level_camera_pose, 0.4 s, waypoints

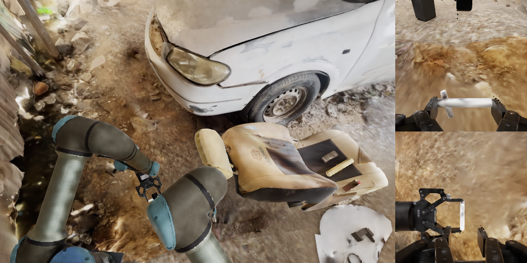R -203 1089 401, -29 81 51, 42 59 -70, 40. L -249 1200 476, 40 64 -66, -86 0 -51, 75. Camera 1171, 0 78 63, 100 0 0
R449772350471581551542559430040 L438800369540564434414500449075

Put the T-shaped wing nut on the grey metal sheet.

L444784359540564434414500449066
